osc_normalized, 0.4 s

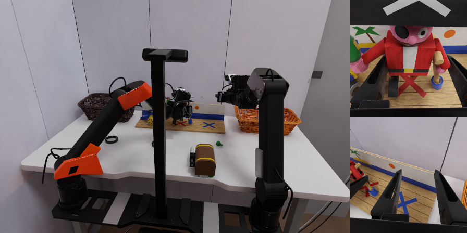R 498 -196 175, 89 40 -22, 39 -92 -9, 45. L 492 -7 94, 96 -1 -29, -1 -100 3, 78. Camera -556 -117 520, 90 13 -41, 14 -99 1

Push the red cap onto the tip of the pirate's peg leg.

[-0.181, -0.256, -0.073, 0.038, 0.087, -0.437, 0.03, 0.000, 0.004, 0.003, -0.005, -0.004, 0.000, 0.22]
